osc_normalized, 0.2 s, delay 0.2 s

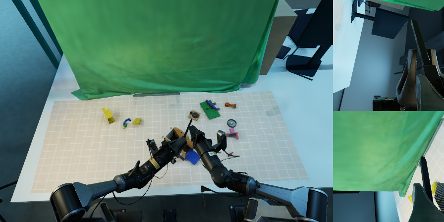R 285 -68 293, 92 32 -21, -15 -22 -97, 19. L 242 -24 283, 61 -79 9, 15 22 96, 14. Camera -112 33 1027, 56 0 -83, -2 -100 -2

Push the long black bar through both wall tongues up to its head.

[0.031, 0.048, 0.126, 0.014, -0.041, 0.060, 0.61, 0.000, 0.000, 0.000, 0.000, 0.000, 0.000, 1.00]
